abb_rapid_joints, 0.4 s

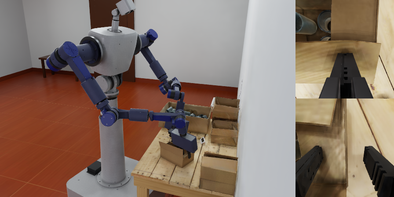R joints -46 97 62 -56 20 78 -50, 553 -39 75, 6 25 -97, 97 -24 0, 40. L joints 35 95 -23 -70 -47 82 41, 430 36 92, -6 -23 -97, -97 23 1, 0. Base. Head 17 63. Camera 1065 -1257 893, -50 79 -34, 84 54 0
T_ROB_R: MoveAbsJ [-45.8,97.4,62.3,-55.5,20.3,78.3,-50.2], vmax, fine, tool0;
T_ROB_R: g_MoveTo 40.0;
T_ROB_L: MoveAbsJ [35.4,94.6,-23.0,-69.6,-46.9,82.4,41.0], vmax, fine, tool0;
T_ROB_L: g_MoveTo 0.0;
Set_base [0.0,0.0,0.0];
Set_head [17.2,63.0];

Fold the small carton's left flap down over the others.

T_ROB_R: MoveAbsJ [-45.7,97.4,62.2,-55.6,20.2,78.4,-50.2], vmax, fine, tool0;
T_ROB_L: MoveAbsJ [35.9,95.1,-22.5,-68.1,-46.5,81.1,41.4], vmax, fine, tool0;
Set_head [17.2,62.9];
